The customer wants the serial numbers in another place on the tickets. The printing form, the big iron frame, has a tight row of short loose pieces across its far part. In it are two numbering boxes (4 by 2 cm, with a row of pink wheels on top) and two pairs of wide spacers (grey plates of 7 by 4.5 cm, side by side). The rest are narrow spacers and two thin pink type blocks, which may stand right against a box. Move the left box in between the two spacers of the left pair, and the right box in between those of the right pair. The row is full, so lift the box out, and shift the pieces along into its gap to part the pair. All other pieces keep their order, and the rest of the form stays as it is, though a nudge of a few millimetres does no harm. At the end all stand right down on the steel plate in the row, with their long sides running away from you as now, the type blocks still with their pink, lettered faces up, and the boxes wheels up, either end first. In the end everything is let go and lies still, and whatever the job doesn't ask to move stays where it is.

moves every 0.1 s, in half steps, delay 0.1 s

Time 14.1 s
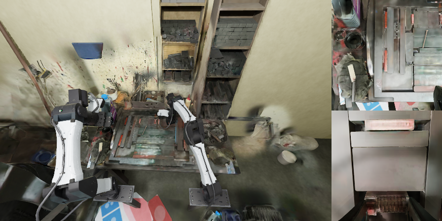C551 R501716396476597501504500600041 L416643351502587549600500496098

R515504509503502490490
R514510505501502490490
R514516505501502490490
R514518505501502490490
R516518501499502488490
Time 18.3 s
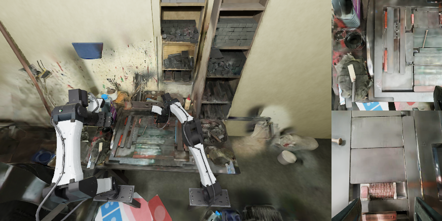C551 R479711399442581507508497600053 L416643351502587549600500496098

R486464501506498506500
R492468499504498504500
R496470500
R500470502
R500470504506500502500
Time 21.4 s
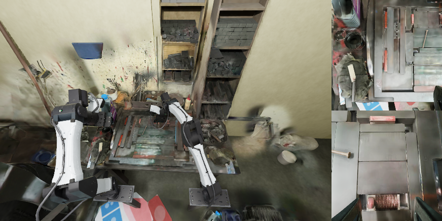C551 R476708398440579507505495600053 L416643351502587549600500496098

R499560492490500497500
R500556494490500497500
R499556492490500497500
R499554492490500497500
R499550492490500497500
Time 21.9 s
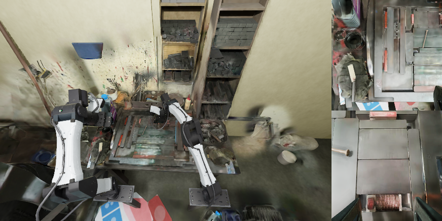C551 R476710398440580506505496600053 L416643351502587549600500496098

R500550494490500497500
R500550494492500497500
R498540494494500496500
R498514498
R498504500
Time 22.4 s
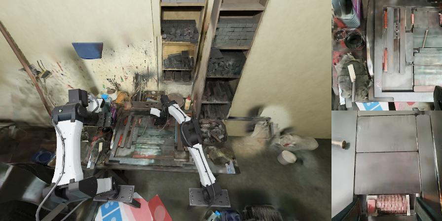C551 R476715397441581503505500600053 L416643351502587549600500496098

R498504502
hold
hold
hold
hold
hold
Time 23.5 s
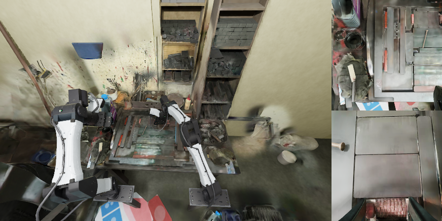C551 R475716397441581503505500600041 L416643351502587549600500496098

R504500500500500500491
R502500500500500500491
R502466504506500504490
R501432510512500505490
R499402512517500509490
R495370514523500510490
R485368517525500518490
R478374524526500526490
R468406522521500537490
R465444513511500543490
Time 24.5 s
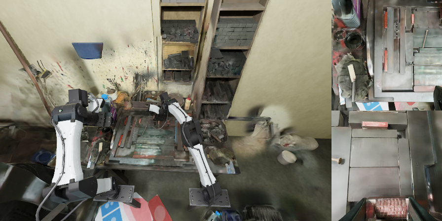C551 R472705403435575515506486599041 L416643351502587549600500496098

R468466500501498546490
R473466492497496546490
R479450487499492548490
R483446481500490550490
R488444471499486548490
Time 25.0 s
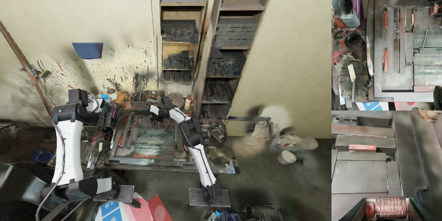C551 R466710405418554518510483598041 L416643351502587549600500496098

R491448461497484544490
R497448458495484536490
R499450458494484530490
R504464468491488521490
R504478476491492513490
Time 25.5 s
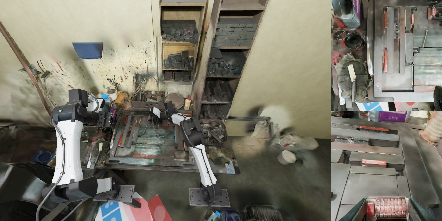C551 R465710401408538513507484598041 L416643351502587549600500496098

R507488481492494507490
R507498485492496505490
R507508485492496505490
R507516483490496503490
R509528481488496503490
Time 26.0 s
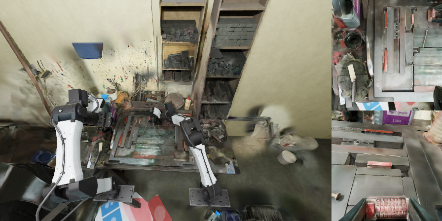C551 R465710400407536511507487599041 L416643351502587549600500496098

R509538481486496501490
R507548479486496499490
R505558480484498497490
R505558482484500497490
R501562482484500495490
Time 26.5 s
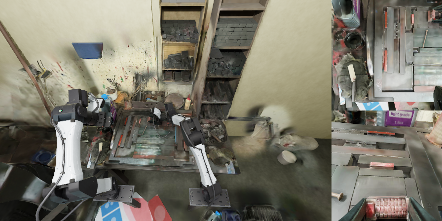C551 R465710400407534509505488599041 L416643351502587549600500496098

R497566484483500493490
R499566486485502493490
R497566486485502493490
R493568484485504491490
R491568485485504491490
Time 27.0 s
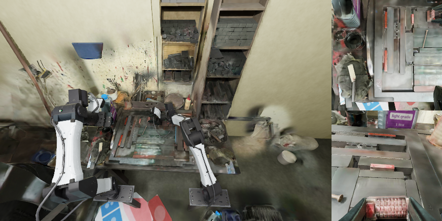C551 R464710400406532507504490599041 L416643351502587549600500496098

R487568485487504489490
R483570485487504489490
R483570483489504489490
R489570483489504489490
R493568482489504489490
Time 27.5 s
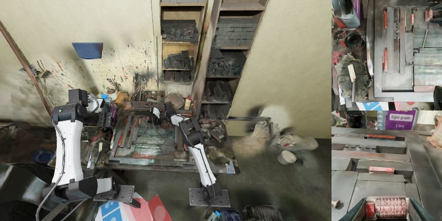C551 R462711400405532507504491599041 L416643351502587549600500496098

R493568482489504489490
R493570482489504489490
R493568482489504489490
R495568482489504489490
R495568482489502487490
R495568482489502487490
R493566484489504489490
R493566484491504489490
R495568482489504489490
R513578487487508483490
R531590492484514477490
R534584494486514479490
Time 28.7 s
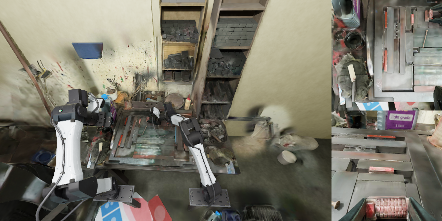C551 R462711400406532507504491600041 L416643351502587549600500496098

R538580495489514481490
R530554496494510466490
R522534494495508452490
R500500500500500500490
R500500500500500500490
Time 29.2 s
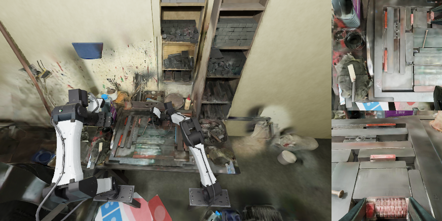C551 R464711402407537509507493600041 L416643351502587549600500496098

R505526480483500491490
R505514488492500495490
R504510494
R504512494
R504498498501500484490
R504486502506500470490
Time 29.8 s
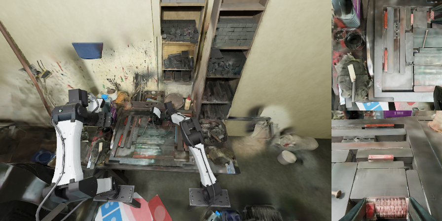C551 R465713400409541506507501600041 L416643351502587549600500496098

R504488506509502459490
R503484514517502457490
R510484521519502457490
R514492521517502459490
R515500519516500465490
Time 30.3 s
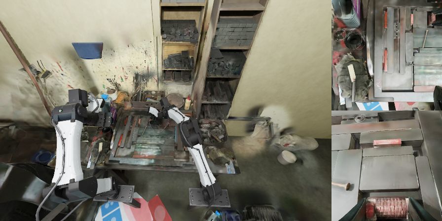C551 R466713397426567504507502600041 L416643351502587549600500496098

R515506515512500471490
R513510513510500477490
R513512511509502479490
R513516511507502485490
R515516511505502490490
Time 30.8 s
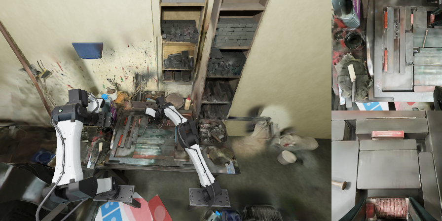C551 R465715397435576505506498600041 L416643351502587549600500496098

R517516509501500492490
R516520505500500494490
R514524505500500494490
R516528503500502494490
R516526503500502494490
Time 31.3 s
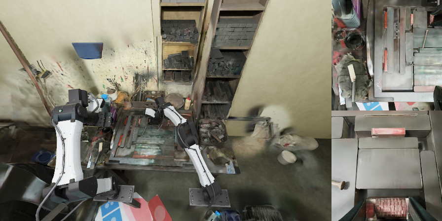C551 R465716397436577505506498600041 L416643351502587549600500496098

R516528503500502494490
R516526501498502494490
R518528501497502492490
R518528501497500492490
R516526501498500494490
R516526501498500494490
R516526501498502494490
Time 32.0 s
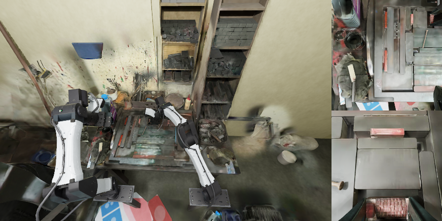C551 R465716398436577506505497600041 L416643351502587549600500496098

R506516498498500496490
R494506494500498498490
R488502495
R484502497502498500490
R484502497
R488502499
R490502499
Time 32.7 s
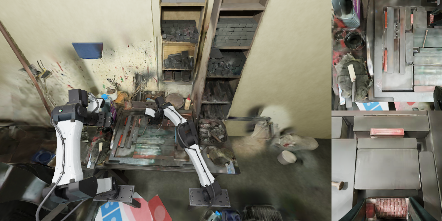C551 R465716398436577506505497600041 L416643351502587549600500496098

R490502499
R490502499
R490502499
R492502499
R492502499
R492502499
R494502496
R496502496
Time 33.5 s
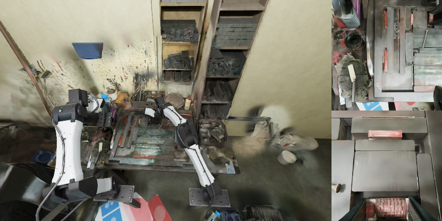C551 R465716398436577507505496600041 L416643351502587549600500496098

R498502496
R498502494
R498502494
R502504494
R504506494498500498490
R504504494498500498514
R504500496498500498514
R500462500504500502509
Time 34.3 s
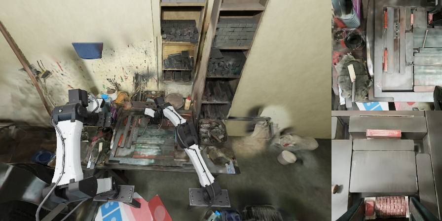C551 R464716399437577508506494600053 L416643351502587549600500496098

R498426504511500507500
R501402508513500509500
R499380508517500511500
R522368504516502503500
R544360497516502497500
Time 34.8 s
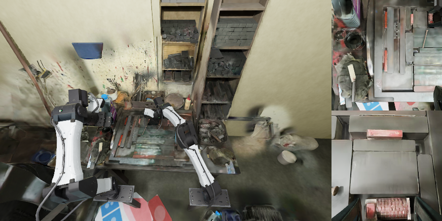C551 R465715398440579508506494600053 L416643351502587549600500496098

R562356492516504493500
R571362487515502489500
R564380491515502491500
R572388493515504491500
R577394484513504487500
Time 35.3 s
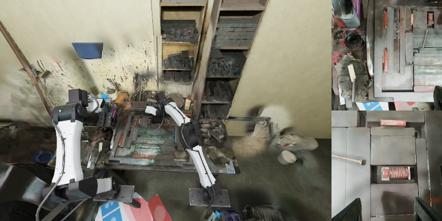C551 R475703394450586510506492599053 L416643351502587549600500496098

R571396483511502489500
R571390483513502491500
R577390476513500489500
R572394475511500491500
R570396475511500491500
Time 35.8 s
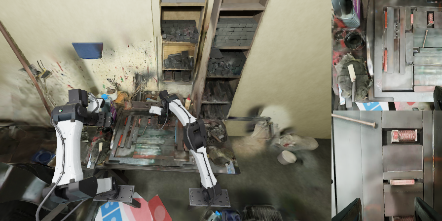C551 R488696388464593509506493600053 L416643351502587549600500496098

R566402473511500491500
R562410471512500493500
R554414476512500495500
R541420483510500499500
R535426485510500501500
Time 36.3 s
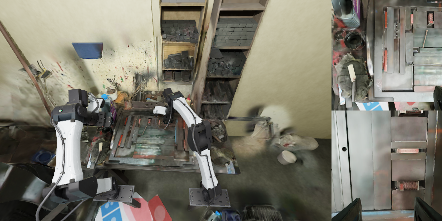C551 R497690383474596508504492600053 L416643351502587549600500496098

R531428486510502503500
R531424486510502505500
R531424484510502505500
R529426484510500505500
R527430484508500505500
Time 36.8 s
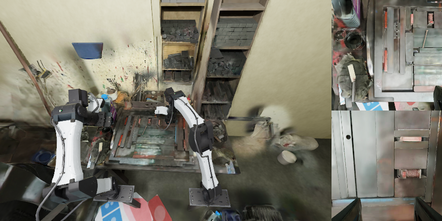C551 R500688381478597508504492600053 L416643351502587549600500496098

R527432484508500505500
R523434488511502507500
R519432491511502509500
R515434491511502509500
R513436491511502509500
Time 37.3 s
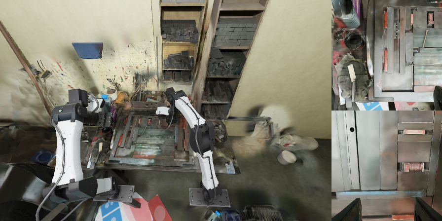C551 R502687380479598508503493600053 L416643351502587549600500496098

R513438491511502509500
R513438491509502509500
R510442493509500509500
R502456496507500510500
R494474498505498508500
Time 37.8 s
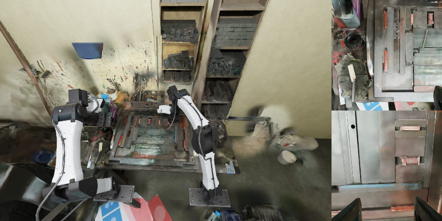C551 R505682379478597511505490599053 L416643351502587549600500496098

R494488498
R496496498
hold
hold
hold
